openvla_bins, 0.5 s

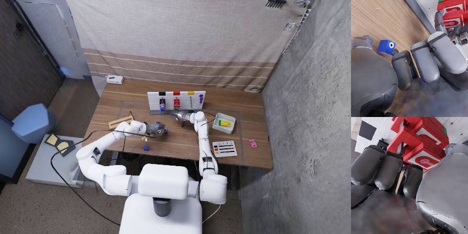R 12 -53 1534, -6 -48 88, 100 -2 6, 51, tips -27 -133 239, -24 -191 239, -4 -138 138, 19 -142 130, 32 -145 124. L -123 94 1496, -4 -22 98, 100 -2 3, 43, tips -52 142 230, -50 193 231, -18 138 131, 4 142 127, 23 144 123. Camera 1394, 2 -54 -84

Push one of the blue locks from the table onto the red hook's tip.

129 135 113 128 128 128 146 128 128 128 128 128 128 128 128 128 128 128 128 128 128 128 165 136 133 128 129 128 115 128 128 128 128 128 128 128 128 128 128 128 128 128 128 128
